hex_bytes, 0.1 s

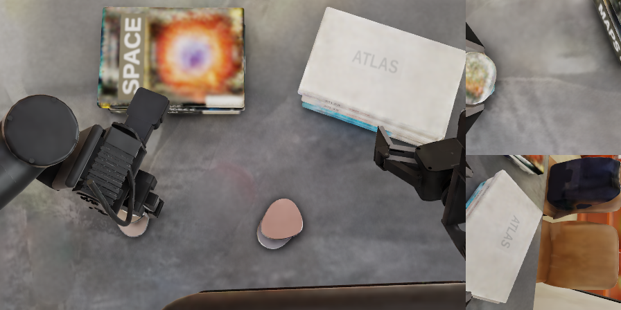R 247 749 221, -17 55 82, 98 1 20, 107. L -155 889 128, -3 100 -7, 93 0 -37, 55. Camera 911, 0 98 22, 100 0 0

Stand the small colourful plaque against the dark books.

8008008008008008000007F980276D800800800982
